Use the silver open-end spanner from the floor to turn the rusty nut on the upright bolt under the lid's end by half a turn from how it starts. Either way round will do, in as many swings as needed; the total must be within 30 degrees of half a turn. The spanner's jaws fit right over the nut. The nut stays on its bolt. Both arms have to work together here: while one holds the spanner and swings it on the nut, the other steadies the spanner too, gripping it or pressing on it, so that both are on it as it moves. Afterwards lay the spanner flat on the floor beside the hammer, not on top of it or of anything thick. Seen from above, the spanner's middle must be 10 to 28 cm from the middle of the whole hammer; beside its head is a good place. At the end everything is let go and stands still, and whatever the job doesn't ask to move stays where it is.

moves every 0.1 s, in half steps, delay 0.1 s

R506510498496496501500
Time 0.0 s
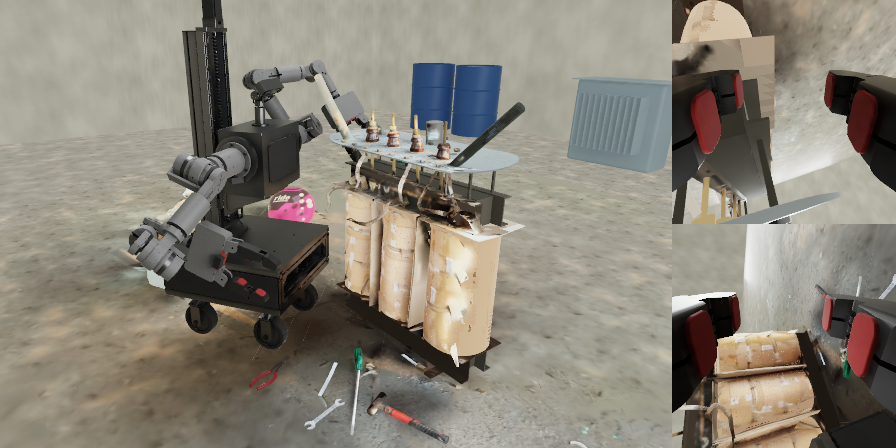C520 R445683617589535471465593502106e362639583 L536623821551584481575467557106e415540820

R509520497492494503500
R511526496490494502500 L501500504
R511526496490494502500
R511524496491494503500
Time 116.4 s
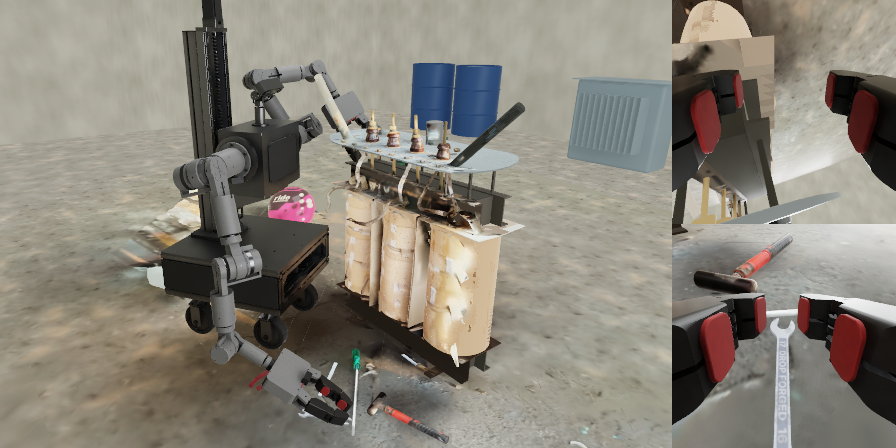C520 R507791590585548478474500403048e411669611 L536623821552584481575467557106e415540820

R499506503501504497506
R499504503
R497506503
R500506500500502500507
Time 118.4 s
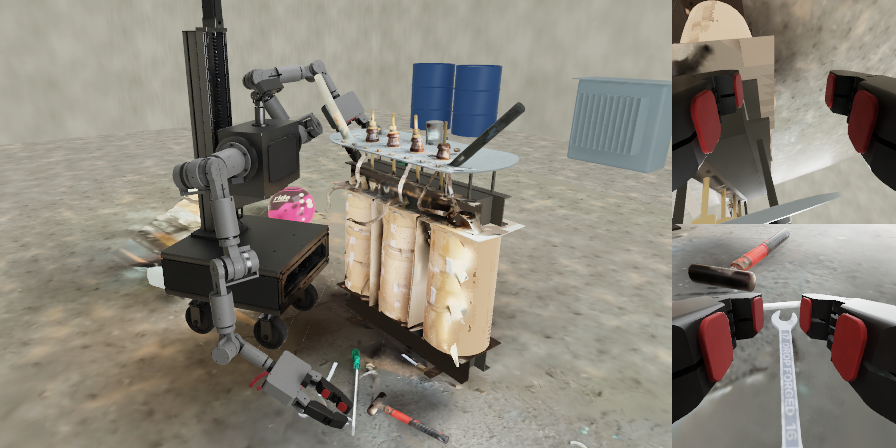C520 R507794591584548475471500404054e408673618 L536623821552584481575467557106e415540820

hold
R498502501500500500506
hold
hold
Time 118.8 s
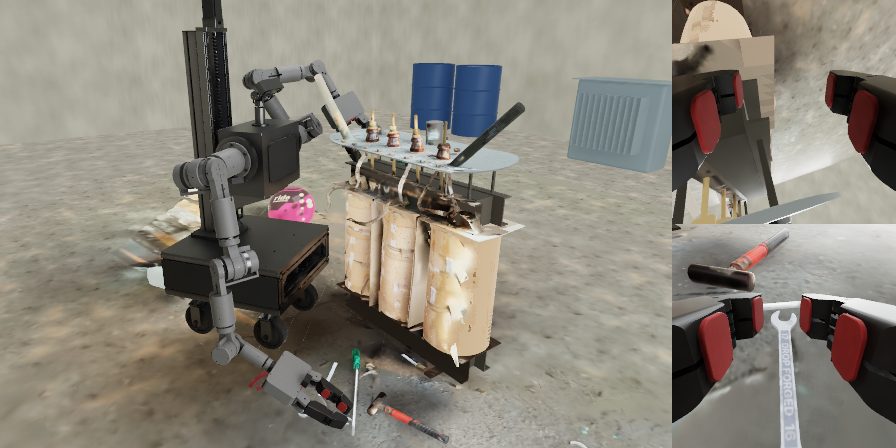C520 R507794591584548475471500404049e408673618 L536623821552584481575467557106e415540820

R500502500501500502505
hold
hold
hold
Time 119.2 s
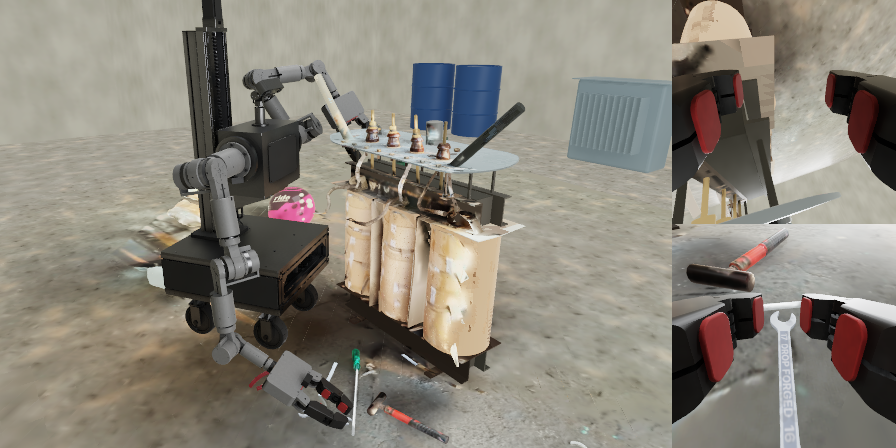C520 R507794590584548475471500404050e408673617 L536623821552584481575467557106e415540820

hold
hold
hold
hold
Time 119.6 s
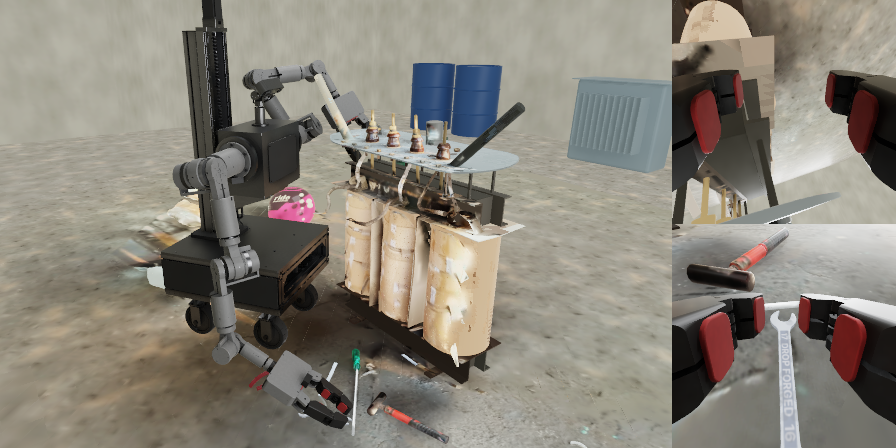C520 R507794590584548475471500404051e408673618 L536623821552584481575467557106e415540820

hold
hold
R498502501
hold
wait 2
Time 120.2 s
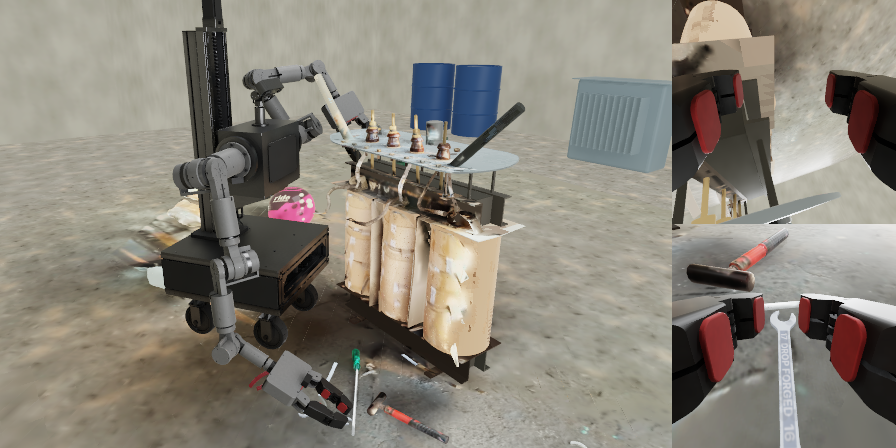C520 R507794590584548475471500404052e408673618 L536623821552584481575467557106e415540820

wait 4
R498502501
hold
hold
hold
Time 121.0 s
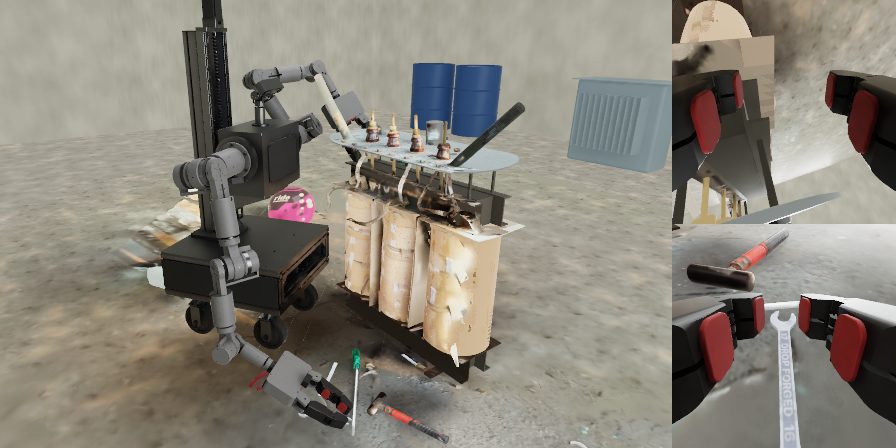C520 R507794590584548475471500404051e408673618 L536623821552584481575467557106e415540820

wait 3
R498502501
R498504501
hold
hold
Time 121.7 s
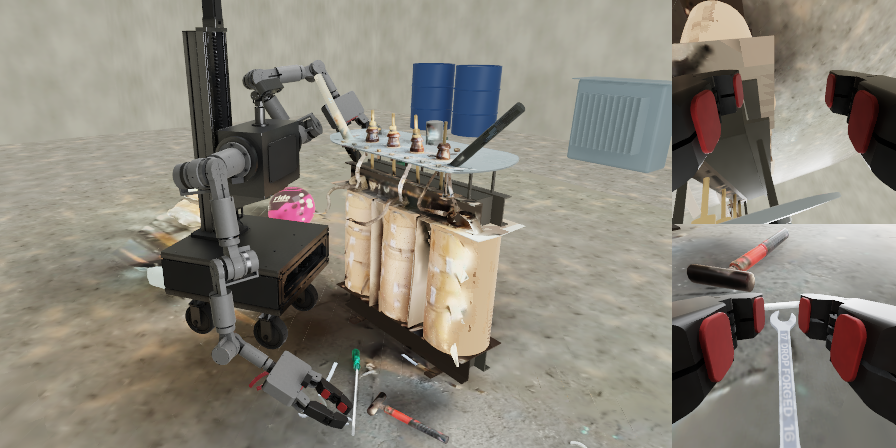C520 R507794590584548475471500404051e407673618 L536623821552584481575467557106e415540820

hold
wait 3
R500502500501500502495
R502502499501500502495
R500500500500500500500
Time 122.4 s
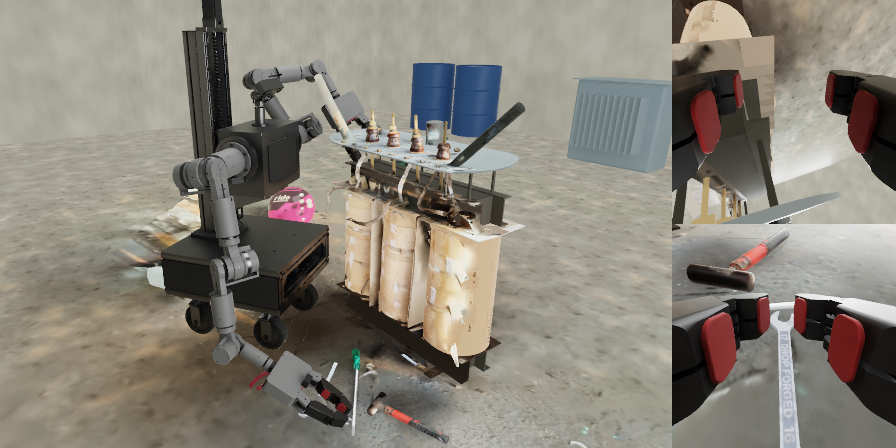C520 R507794590584548475472500404043e408673618 L536623821552584481575467557106e415540820

R500500500500500500500
R497504503
R498502501500500500508
hold
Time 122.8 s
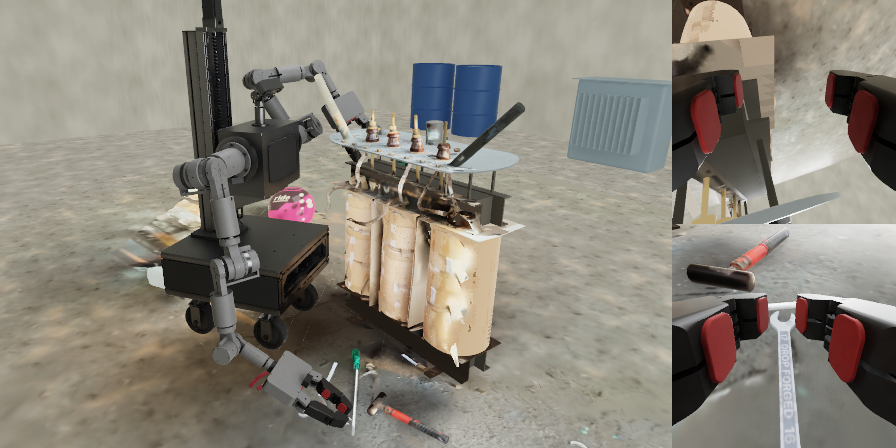C520 R507794590584548475471500404045e408673618 L536623821552584481575467557106e415540820

hold
hold
hold
hold
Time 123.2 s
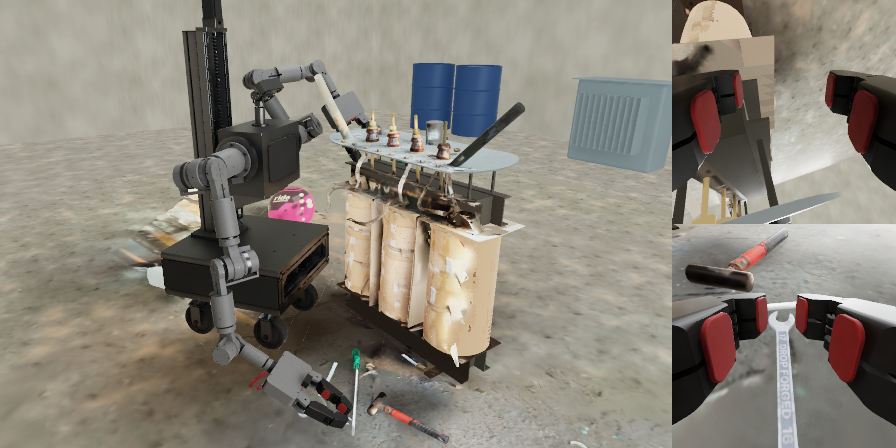C520 R507794590584548475471500404045e408673618 L536623821552584481575467557106e415540820

R500500500500500500495
R500502500501500502495
R500502500501500502495
R500500500500500500495
R498500501500500500495
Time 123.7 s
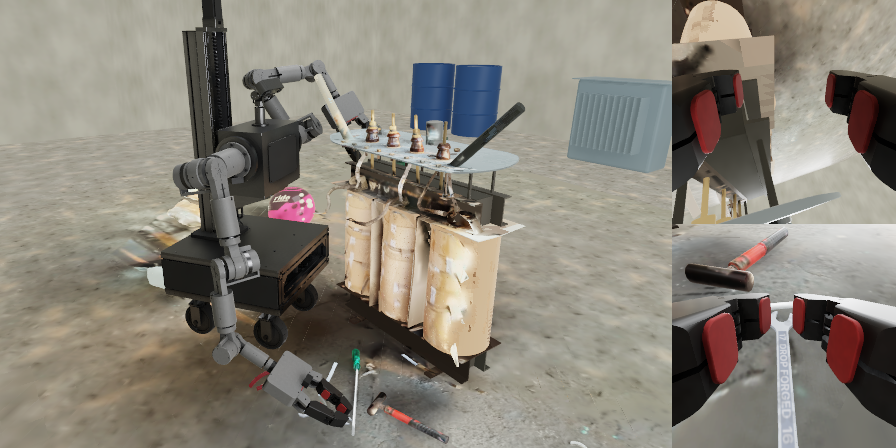C520 R507794590584549475471500404035e408673617 L536623821552584481575467557106e415540820

R498502501500500500495
R500502500500500500495
R498502501500500500495
R500498500500500500495
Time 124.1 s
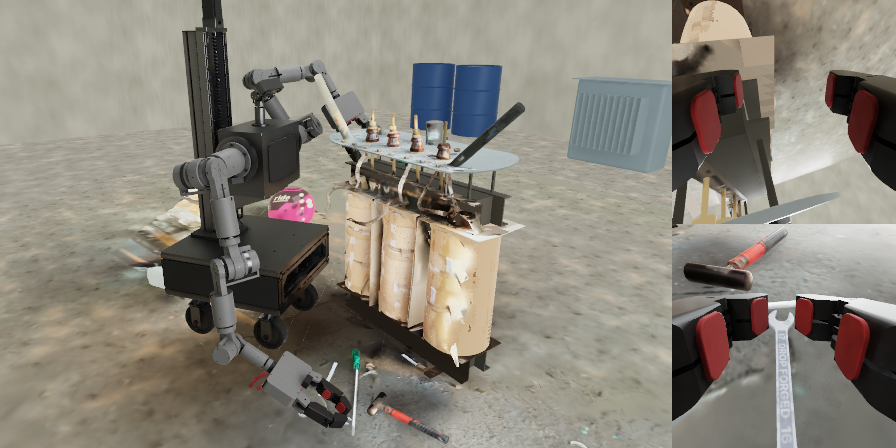C520 R507794590584549475471500404023e408673617 L536623821552584481575467557106e415540820

R500500500500500500495
R500500500500500500495
hold
hold
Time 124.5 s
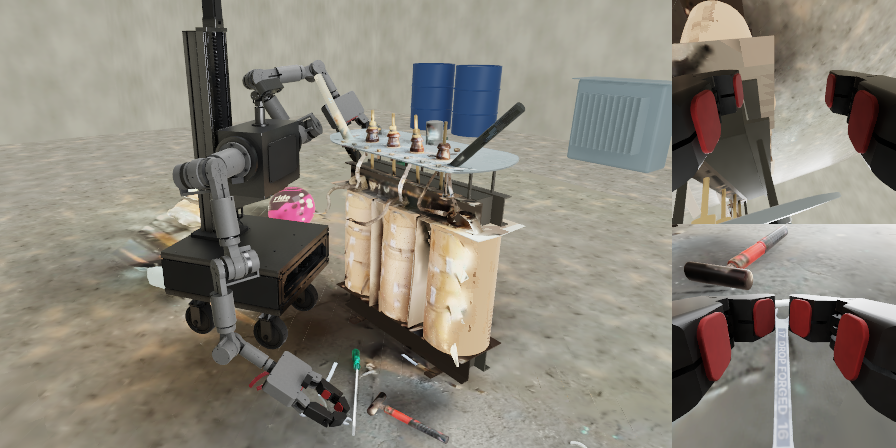C520 R506795590584549475471500404003e408673617 L536623821552584481575467557106e415540820

hold
R500500500500500500509
hold
R496484501
R494468500
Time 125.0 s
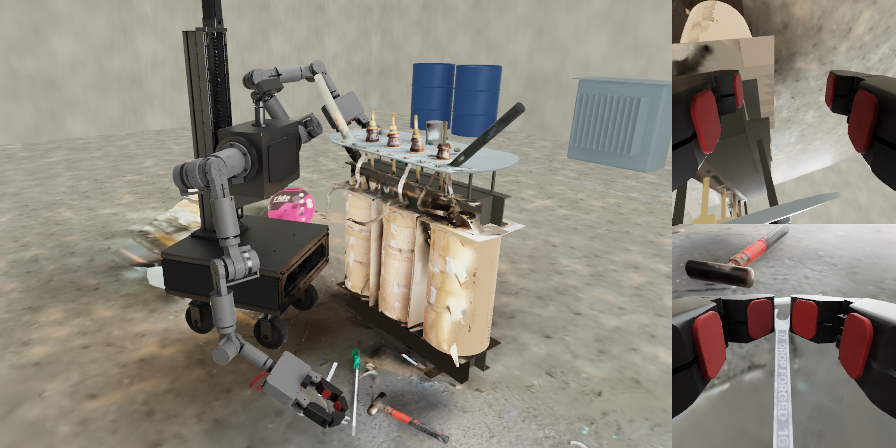C520 R506795591583550475471501404002e409672616 L536623821552584481575467557106e415540820

R511468490
R524480483502502499500
R519490489
R519494489
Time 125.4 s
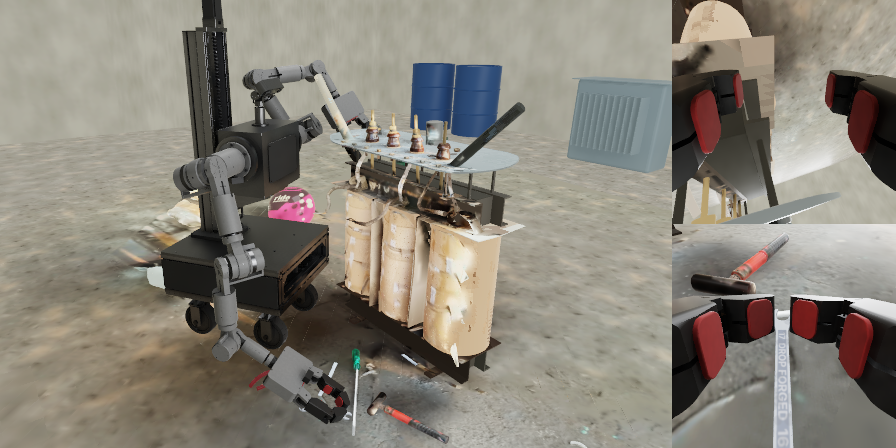C520 R508790590583549476471501404002e414668609 L536623821552584481575467557106e415540820

R523498487503502501500
R523500487
R525500487
R525502487503500501500
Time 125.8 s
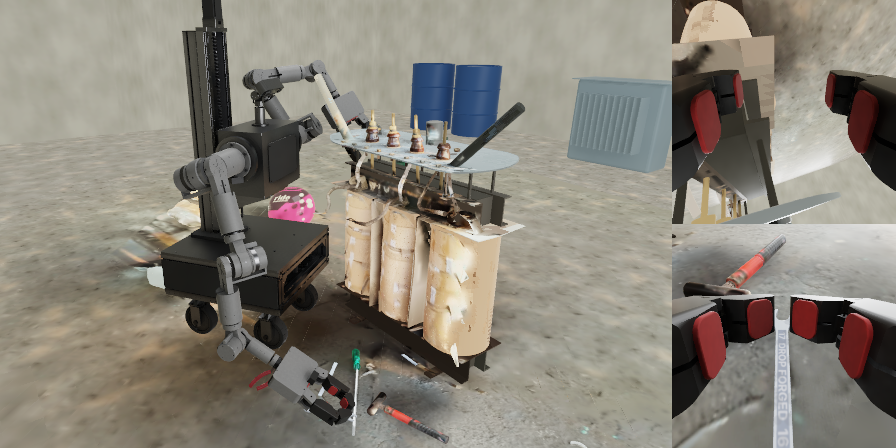C520 R512790587583550475470502405002e416666608 L536623821552584481575467557106e415540820

R524502489
R523500487503502501500
R523500487
R524500489504502501500
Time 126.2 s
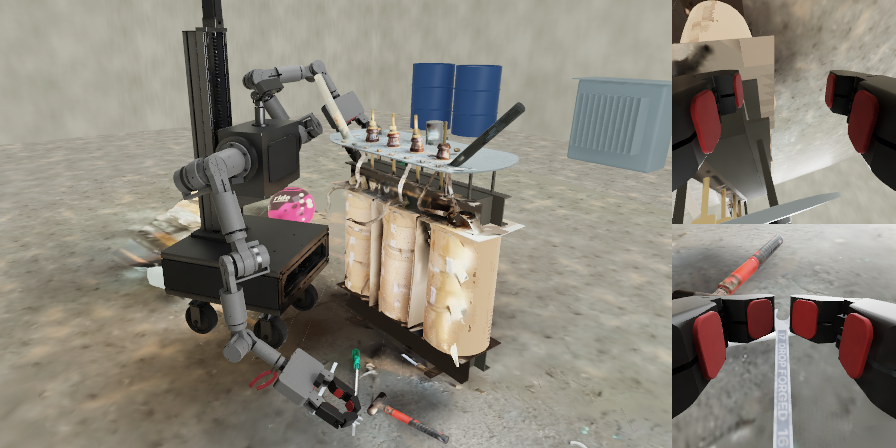C520 R517790584582552475469503405002e418665608 L536623821552584481575467557106e415540820

R524500489
R525500487
R523500487503500501500
R522500490
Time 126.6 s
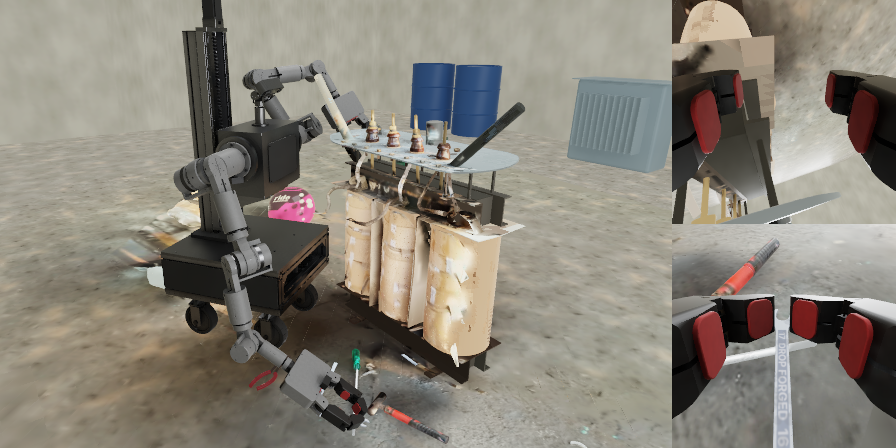C520 R522790581582552476468505405002e420665609 L536623821552584481575467557106e415540820

R520500491503502501500
R518502491
R516500492
R509500497
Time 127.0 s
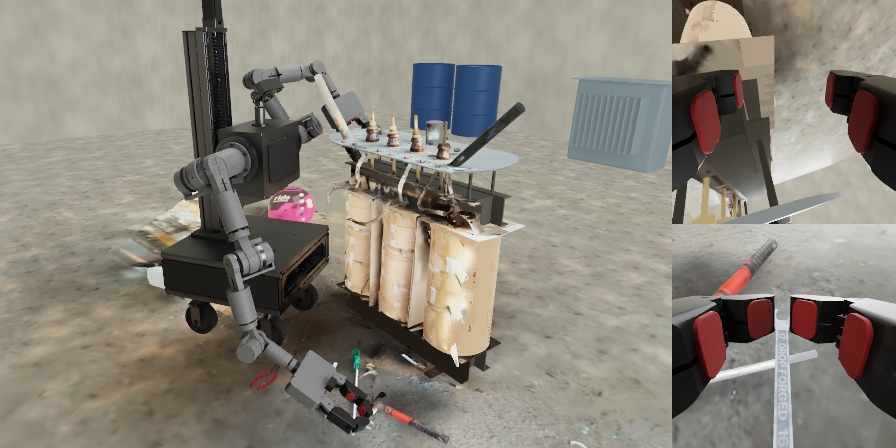C520 R526790579581553476467506406002e421665609 L536623821552584481575467557106e415540820

R508502497502500499500
R511502496
R511500496
R511500496503500501500
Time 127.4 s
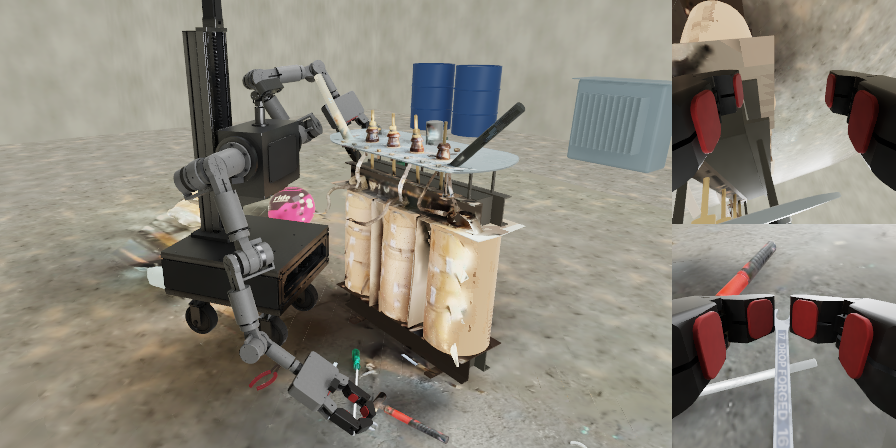C520 R528790578581553476467507406002e421665610 L536623821552584481575467557106e415540820

R509500495
R509500495
R508500497
R504500499
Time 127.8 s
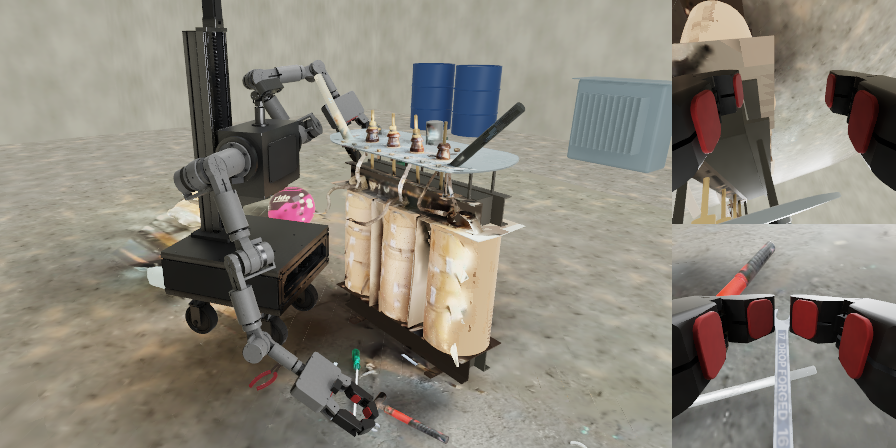C520 R530790577581554476467508406002e422665611 L536623821552584481575467557106e415540820

R504504499
R504506499
R503506501
R503506501503502501500
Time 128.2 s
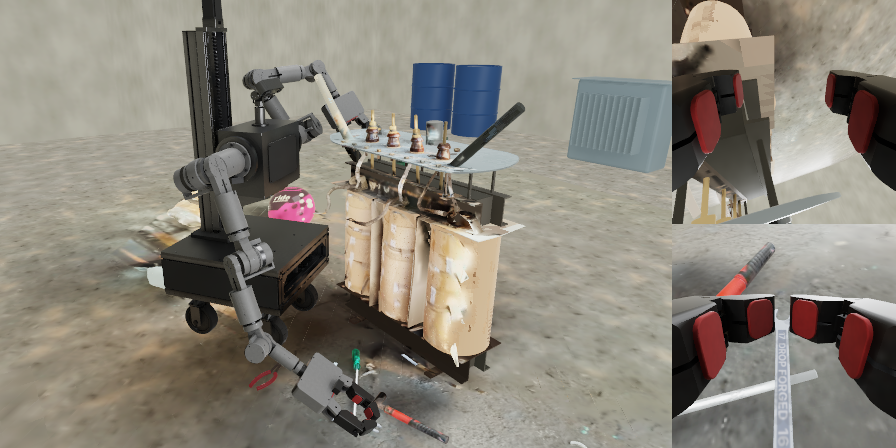C520 R531790576581554476467508406002e421667613 L536623821552584481575467557106e415540820

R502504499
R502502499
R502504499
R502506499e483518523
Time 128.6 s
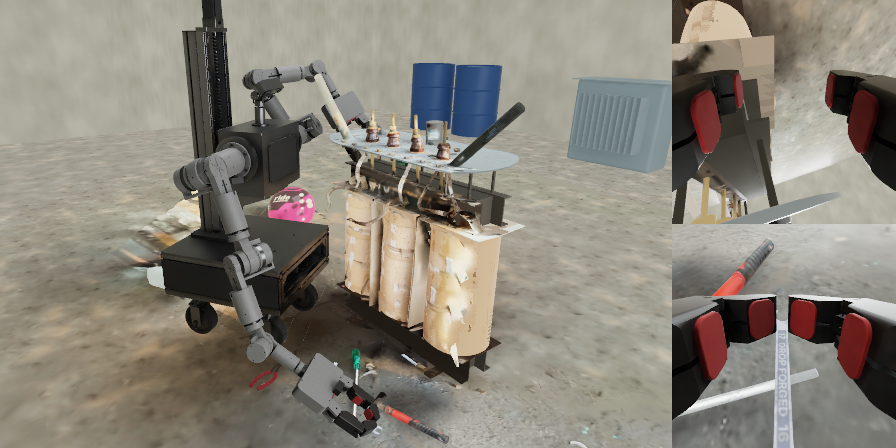C520 R531791576581554476467509406002e420668614 L536623821552584481575467557106e415540820

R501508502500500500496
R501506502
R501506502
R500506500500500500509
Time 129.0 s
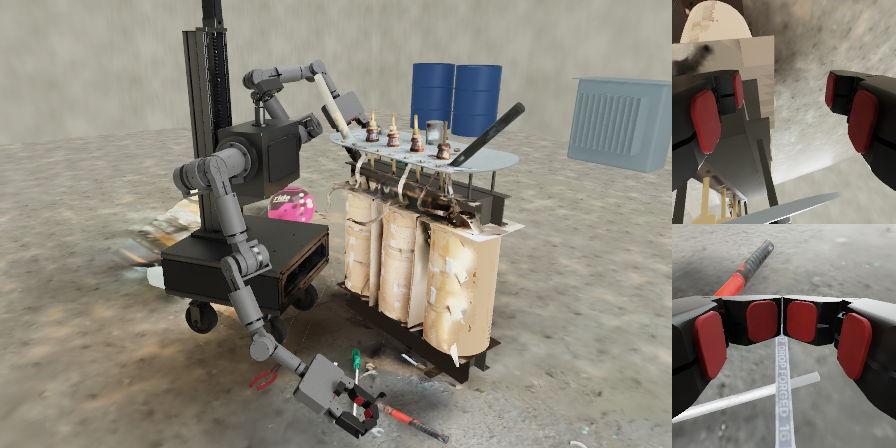C520 R532792576581554476466509406001e417671618 L536623821552584481575467557106e415540820

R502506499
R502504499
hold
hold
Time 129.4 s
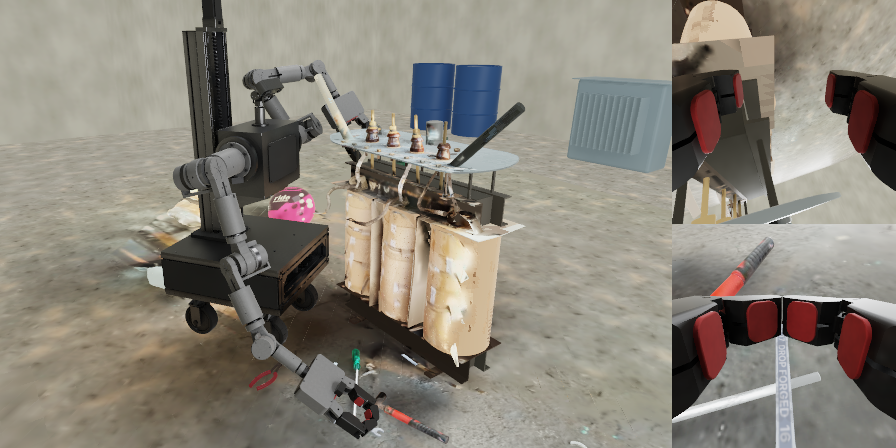C520 R532792576580555476467508406001e415672620 L536623821552584481575467557106e415540820

hold
R491484503498498494500
R485484501500500500500
R491494503e418534538
R486476514e407524519
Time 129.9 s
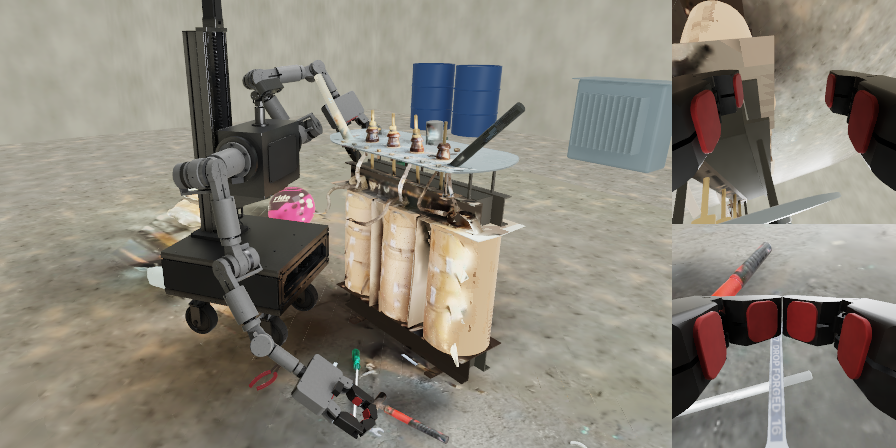C520 R531790575581554476466508406001e408675623 L536623821552584481575467557106e415540820

R486482514
R486500503
hold
hold
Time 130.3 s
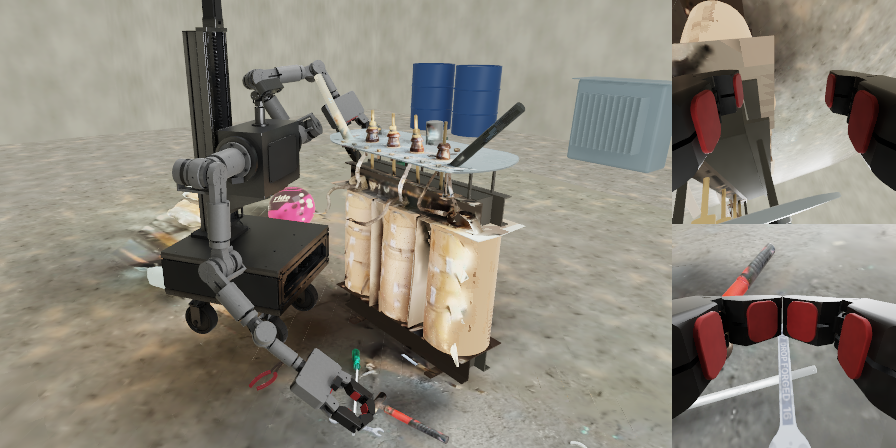C520 R529788577580555476466508406001e398678625 L536623821552584481575467557106e415540820

R489500506497498499537
R479498508496498499537
R474500510496498499511
R472500510
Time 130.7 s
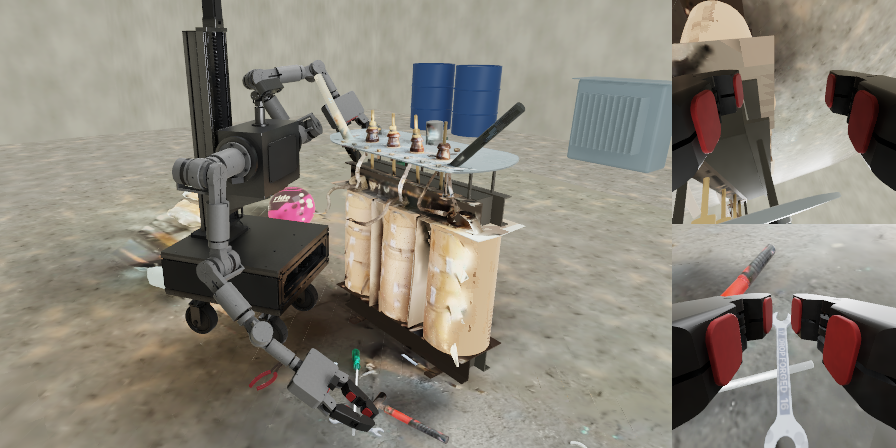C520 R527787578581554476467507406037e395678627 L536623821552584481575467557106e415540820

R472500510497498499500
R472500510496498499507
R472500510
R474500510497500499500
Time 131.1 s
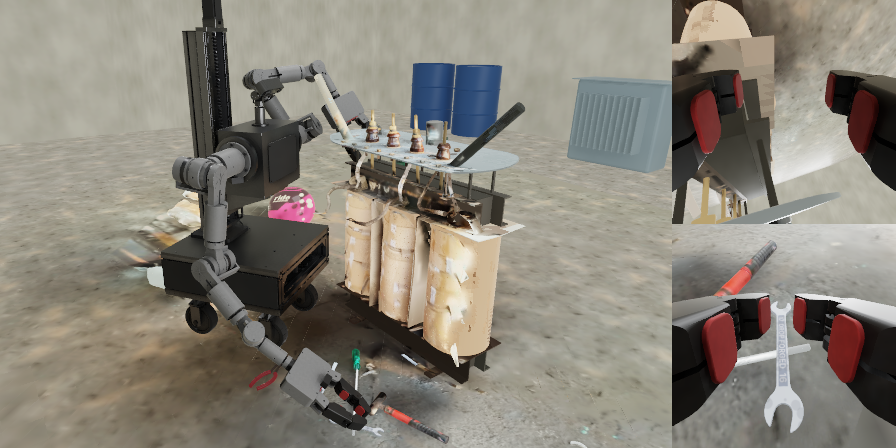C520 R521788580581553475468504405034e390679630 L536623821552584481575467557106e415540820

R483502506497500499508
R485500505
R483500506497498499500
R481502507497498499508
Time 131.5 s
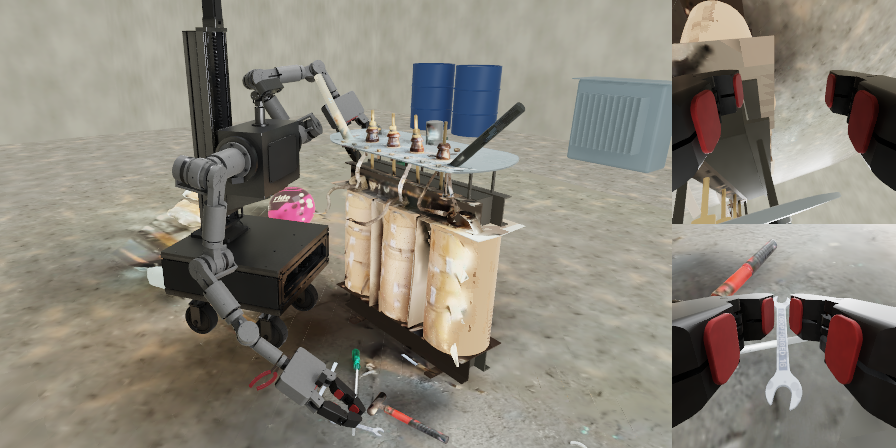C520 R517787581582552475469503405035e387679633 L536623821552584481575467557106e415540820

R483500506
R485500505497498499500
R485500505497498499507
R489500504
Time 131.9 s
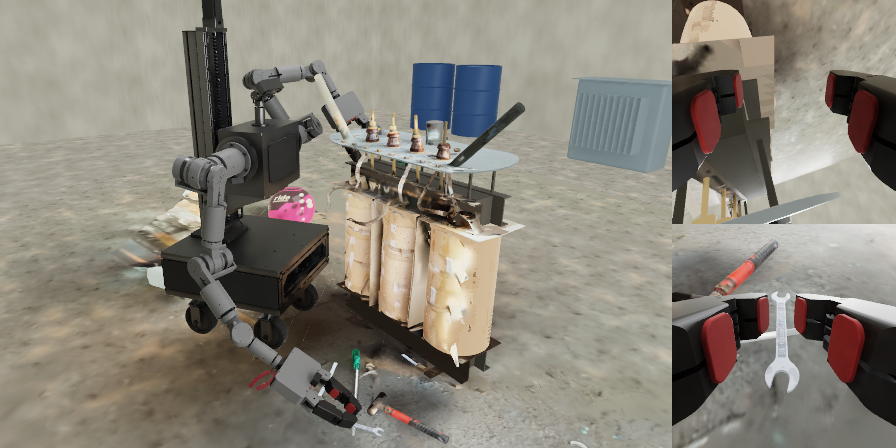C520 R513788582582551475470502405041e386679636 L536623821552584481575467557106e415540820

R491500503
R491502503498500501506
R491504503
R492504503
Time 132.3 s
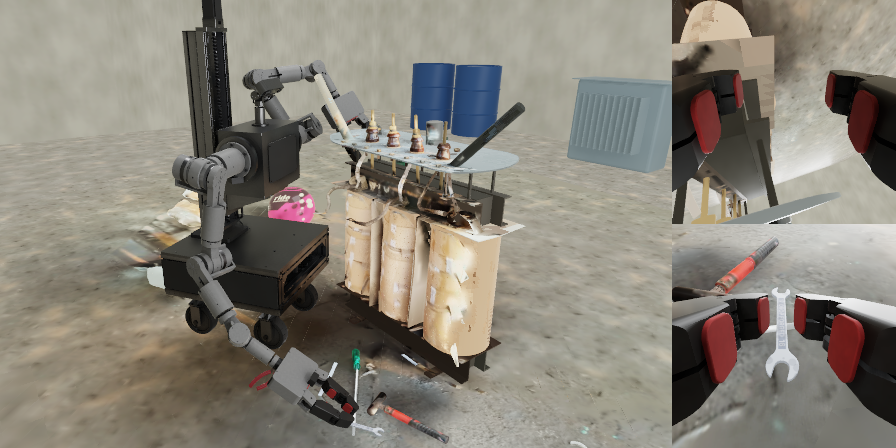C520 R511788583582551475470501405035e384679637 L536623821552584481575467557106e415540820

R492502503500500500506
R494502502
R495502504
R494500502499500498505
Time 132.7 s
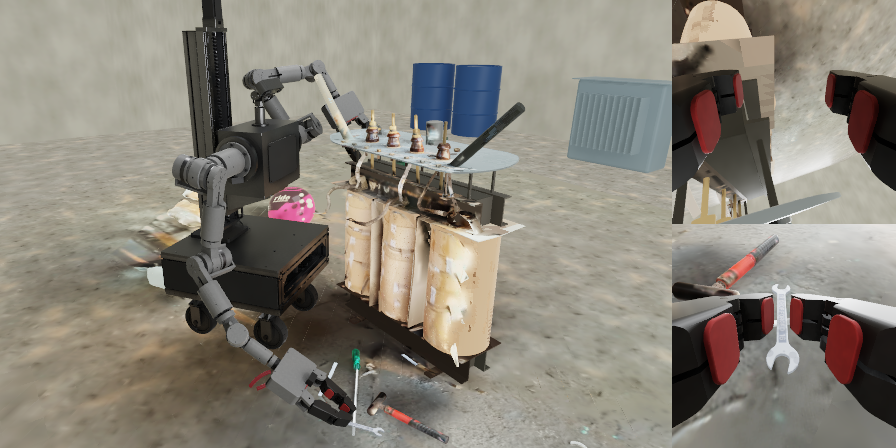C520 R510789584582551475470501405035e384679638 L536623821552584481575467557106e415540820

R494502502
R496502501
R496500501
R496500501
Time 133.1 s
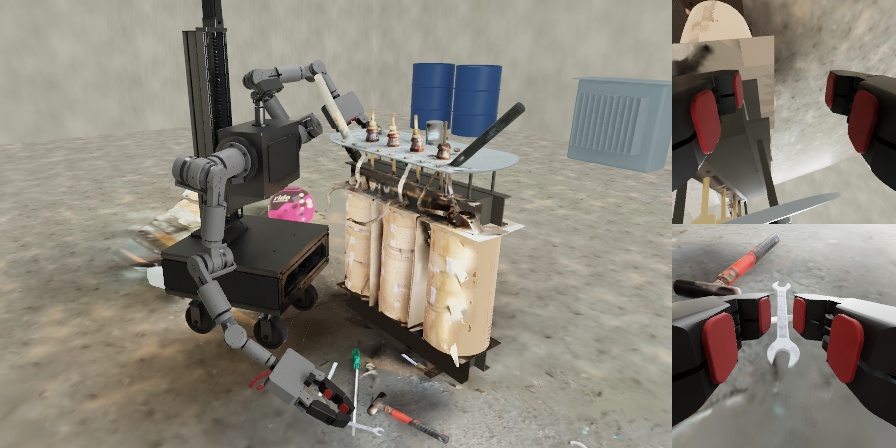C520 R509789584582551475470501405040e384679638 L536623821552584481575467557106e415540820

R496500501
R496502501
R496502501498498501506
R496500501
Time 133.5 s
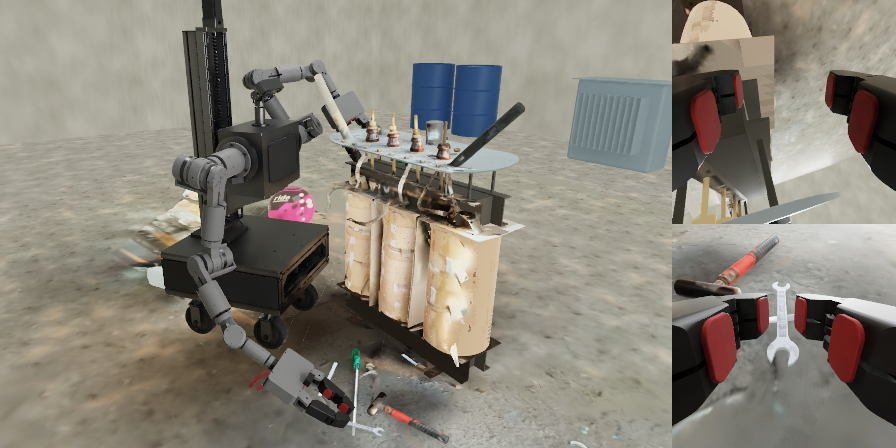C520 R508789584583550475470501405039e384679639 L536623821552584481575467557106e415540820

R494502502
R494502502500500500508
hold
hold
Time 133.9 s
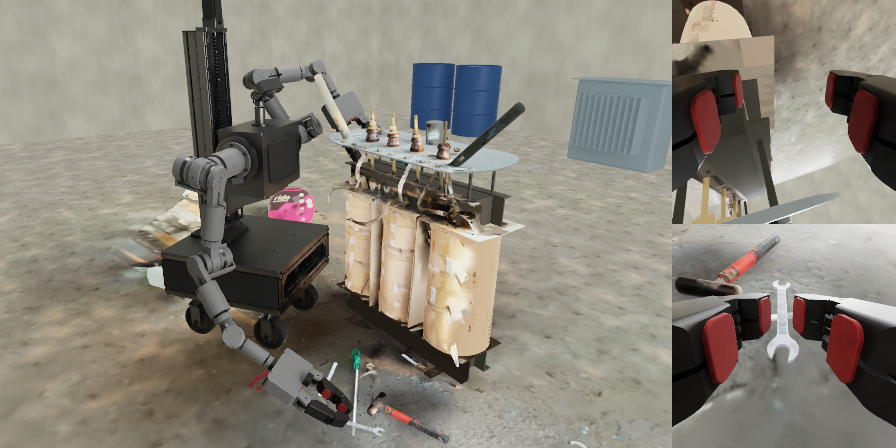C520 R507789585583550475471500404034e384679639 L536623821552584481575467557106e415540820

R500500500500500500509
hold
hold
R500500500500500500509
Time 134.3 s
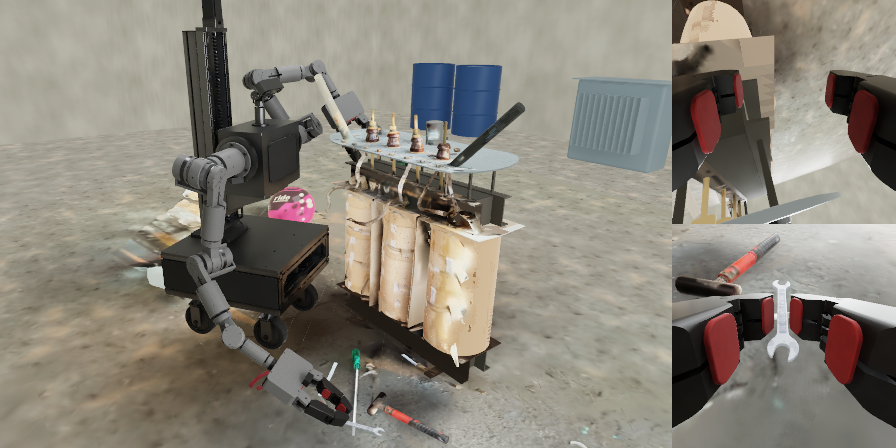C520 R507789585583550475471500404036e384679639 L536623821552584481575467557106e415540820

hold
hold
R500500500500500500507
hold
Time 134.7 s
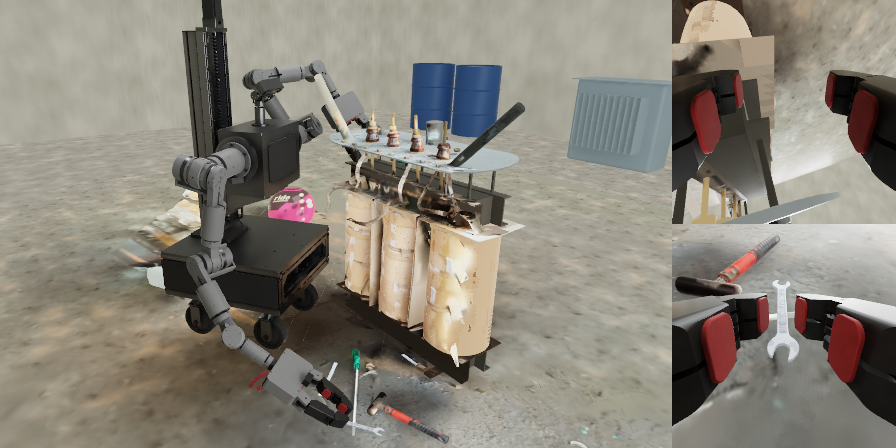C520 R507789585583550475471500404041e384679639 L536623821552584481575467557106e415540820

hold
R500500500500500500506
hold
hold
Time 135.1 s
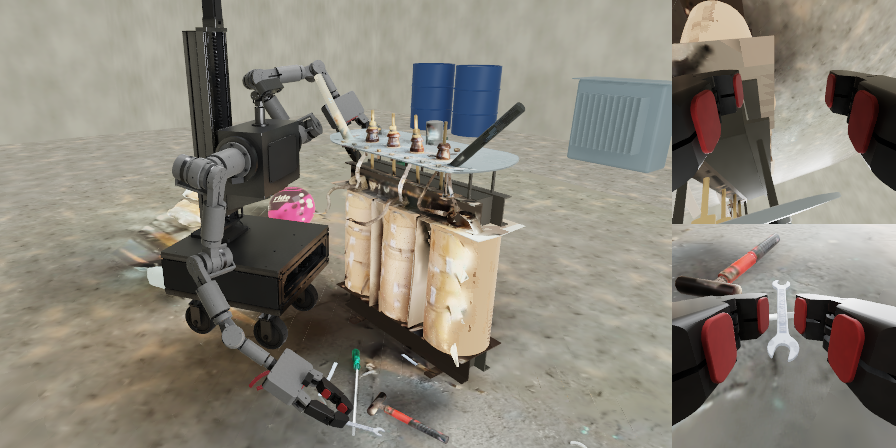C520 R507789585583550475471500404035e384679639 L536623821552584481575467557106e415540820

R500500500500500500506
hold
hold
R500500500500500500505
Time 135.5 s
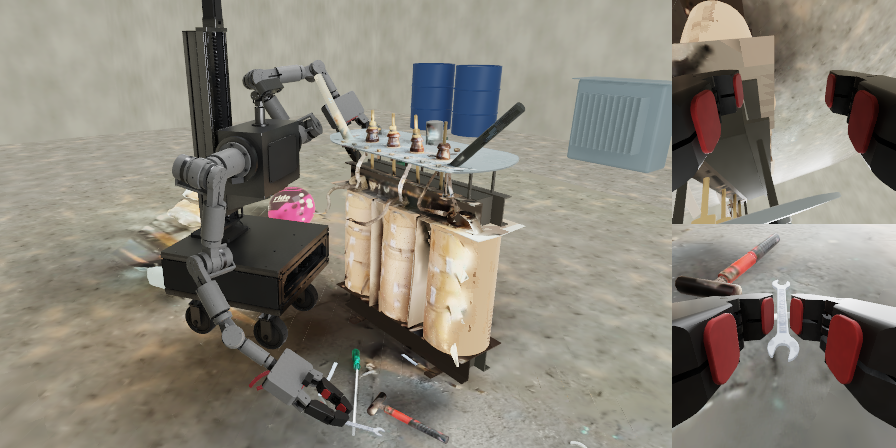C520 R507789585583550475471500404035e384679639 L536623821552584481575467557106e415540820

hold
hold
hold
hold
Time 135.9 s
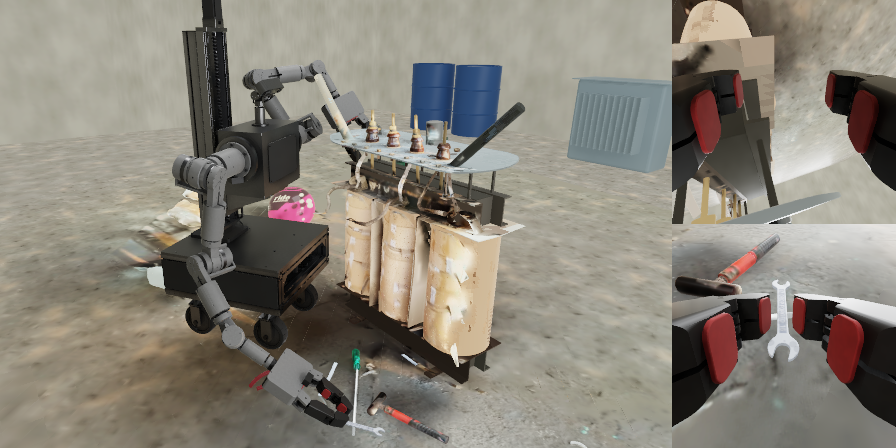C520 R507789584583550475471500404039e384679639 L536623821552584481575467557106e415540820

hold
hold
R500500500500500500506
hold
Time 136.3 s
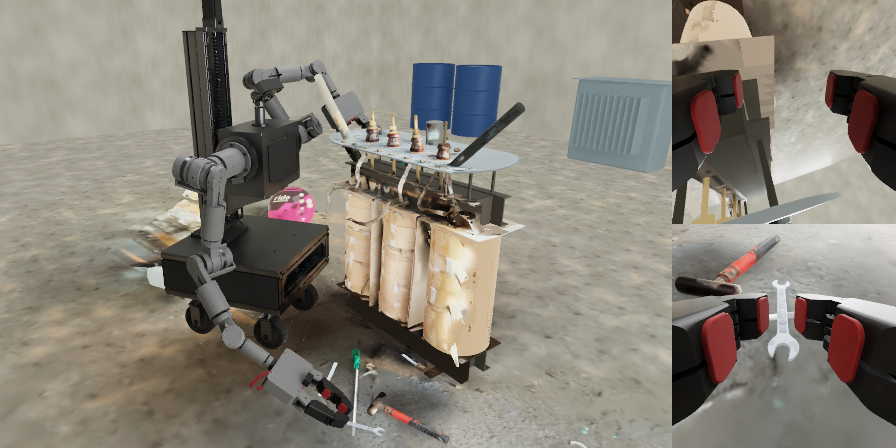C520 R507789584583550475471500404038e384679639 L536623821552584481575467557106e415540820

hold
R500500500500500500508
hold
hold
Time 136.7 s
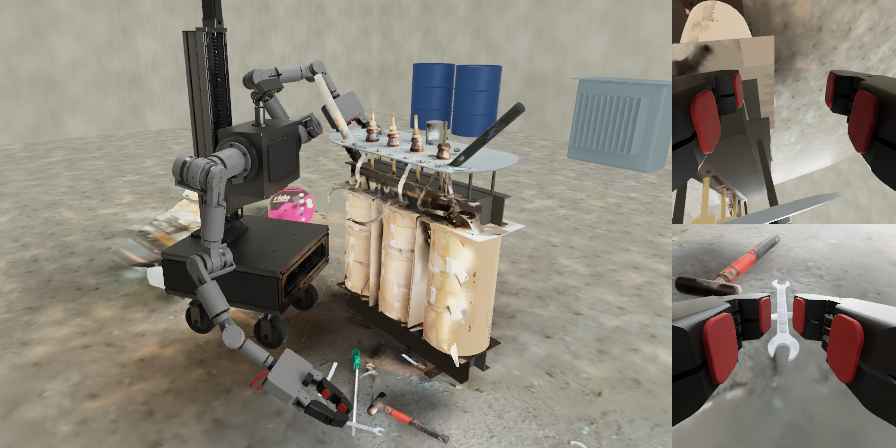C520 R507789584583550475471500404034e384679639 L536623821552584481575467557106e415540820

R502500499500500500508
hold
hold
R500500500500500500509
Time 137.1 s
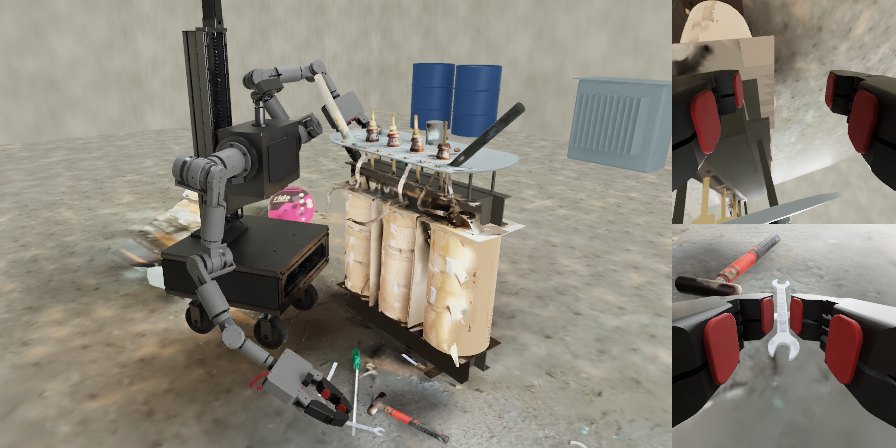C520 R507789585583550475471500404036e384679639 L536623821552584481575467557106e415540820

hold
hold
R500500500500500500508
hold
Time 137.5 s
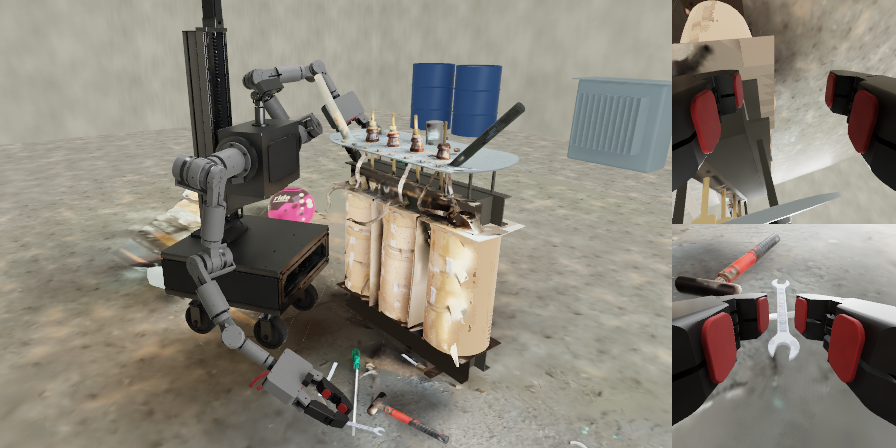C520 R507789584583550475471500404041e384679639 L536623821552584481575467557106e415540820

hold
R500500500500500500507
hold
hold
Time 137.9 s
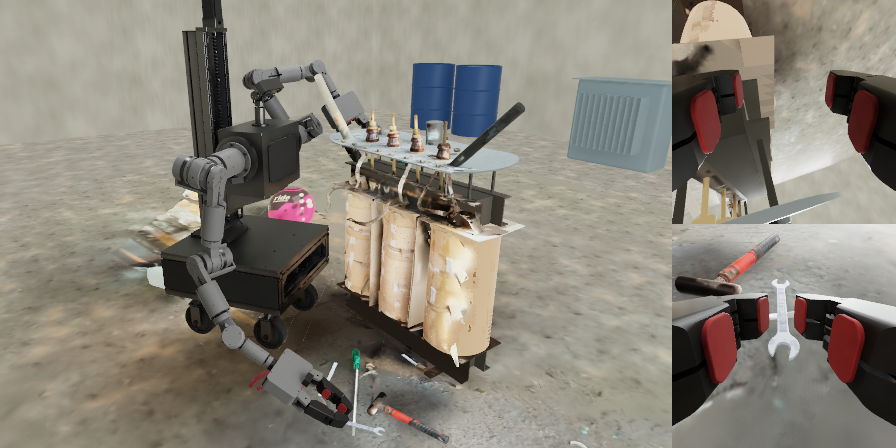C520 R507789584583550475471500404035e384679639 L536623821552584481575467557106e415540820

R500500500500500500506
hold
hold
R500500500500500500506
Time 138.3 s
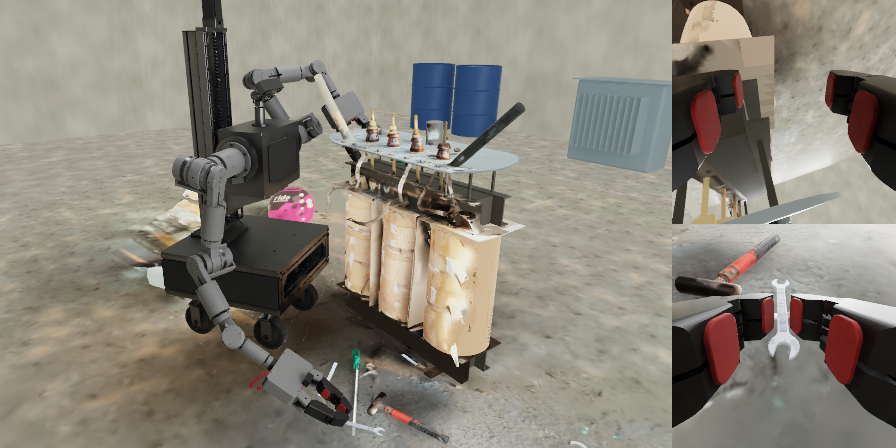C520 R507789584583550475471500404034e384679639 L536623821552584481575467557106e415540820

hold
hold
hold
hold
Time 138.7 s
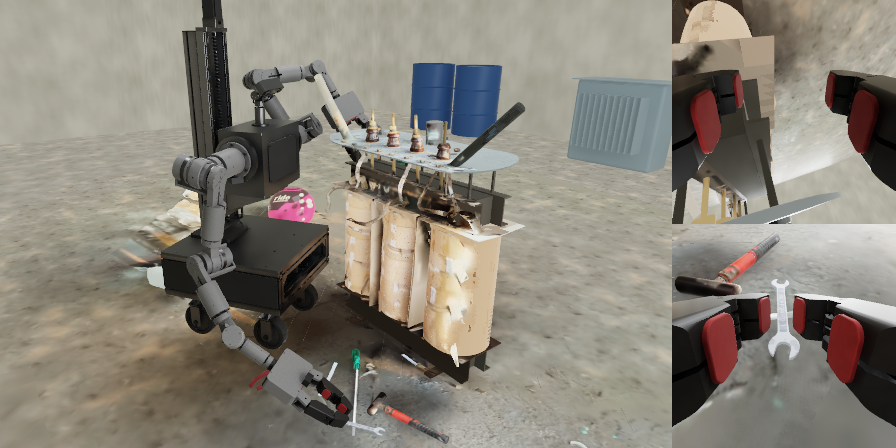C520 R507789584583550475471500404040e384679639 L536623821552584481575467557106e415540820

hold
hold
R500500500500500500505
hold
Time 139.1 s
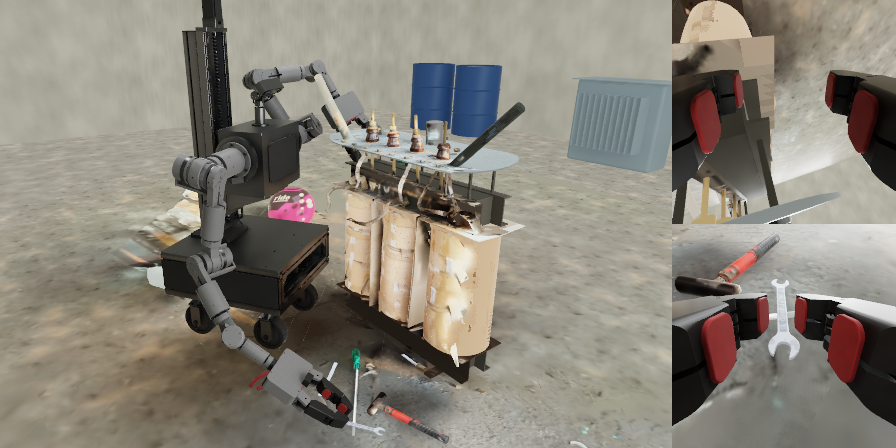C520 R507789584583550475471500404039e384679639 L536623821552584481575467557106e415540820

hold
R500500500500500500506
hold
hold
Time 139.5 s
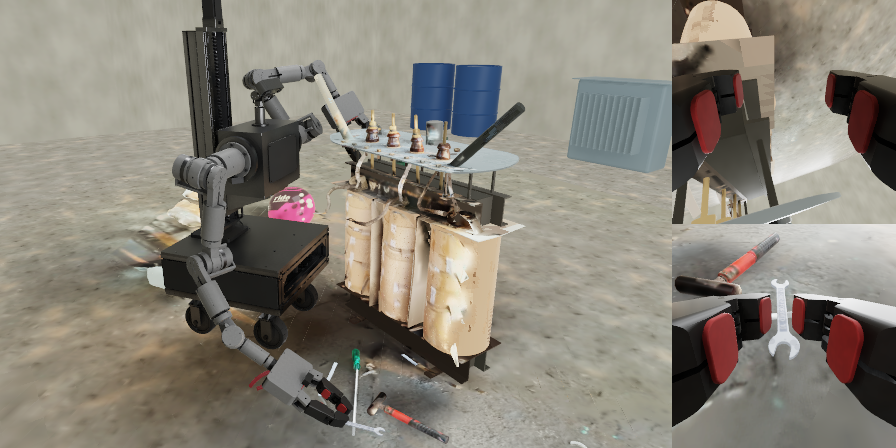C520 R507789584583550475471500404034e384679639 L536623821552584481575467557106e415540820

R500500500500500500508
hold
hold
R502502499500500500509
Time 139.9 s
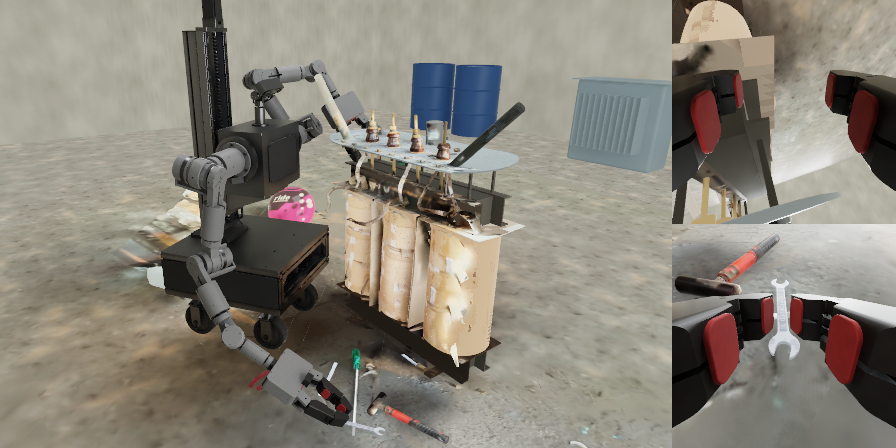C520 R507789584583550475471500404036e384679639 L536623821552584481575467557106e415540820

R504502499
R503502497
R503504497500498500509
R504504499
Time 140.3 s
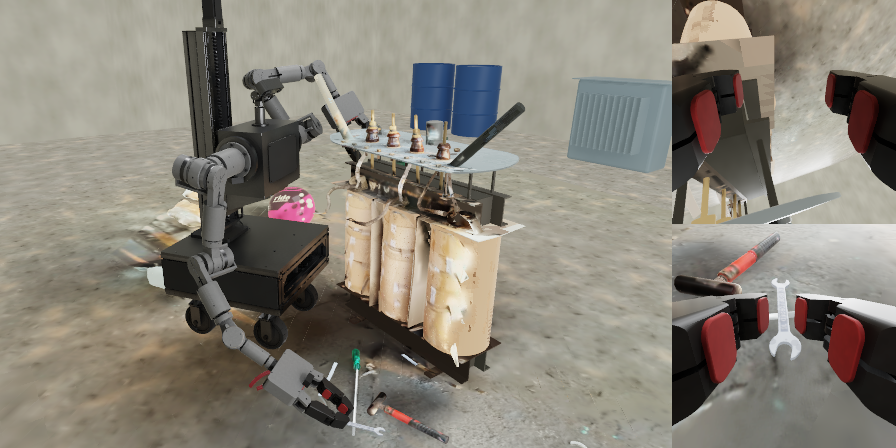C520 R508790585583551475471500404041e385679638 L536623821552584481575467557106e415540820

R504502499
R504504499500498500508
R503504497
hold
